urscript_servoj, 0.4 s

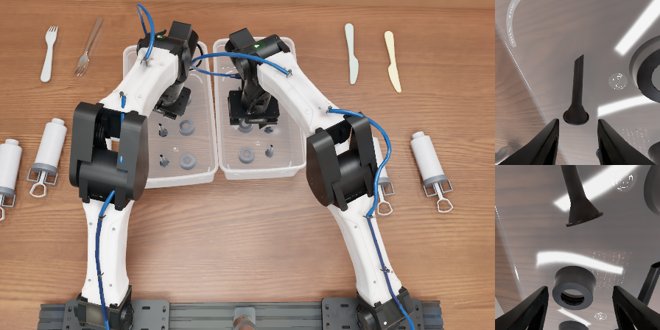R joints 29 146 127 -74 -8 22, 414 -7 19, -11 10 -99, 8 -99 -11, 55. L joints -12 135 107 -64 -18 1, 445 198 25, 4 30 -95, -24 -92 -30, 33. Camera 22 35 892, 32 -4 -95, -1 -100 4
servoj([0.5029, 2.5473, 2.2220, -1.2937, -0.1360, 0.3918]) # right
rq_move(105) # right
servoj([-0.2180, 2.3629, 1.8748, -1.1160, -0.3060, 0.0134]) # left
rq_move(167) # left

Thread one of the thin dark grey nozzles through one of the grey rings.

servoj([0.5046, 2.5470, 2.2180, -1.2748, -0.1381, 0.3935]) # right
rq_move(108) # right
servoj([-0.2088, 2.3585, 1.8327, -1.0599, -0.3057, 0.0243]) # left
rq_move(170) # left
